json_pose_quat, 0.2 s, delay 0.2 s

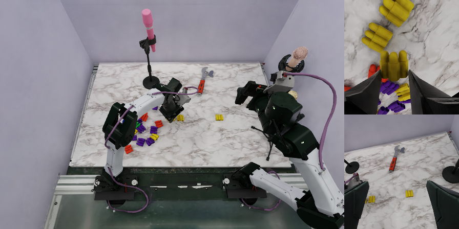R 242 -251 403, 99 -4 -15, -7 -98 -18, 87. L 320 50 69, 12 -26 -96, -82 -58 6, 38. Camera -174 46 947, 51 -1 -86, -1 -100 0
{"right": {"position": [0.242, -0.251, 0.403], "rotation": [0.046, -0.754, 0.086, -0.649], "gripper": 0.087}, "left": {"position": [0.320, 0.050, 0.069], "rotation": [0.092, 0.880, -0.452, 0.112], "gripper": 0.038}}

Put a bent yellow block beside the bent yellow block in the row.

{"right": {"rotation": [0.046, -0.754, 0.086, -0.650]}, "left": {"position": [0.334, 0.004, 0.070], "rotation": [0.042, 0.952, -0.263, 0.148], "gripper": 0.021}}
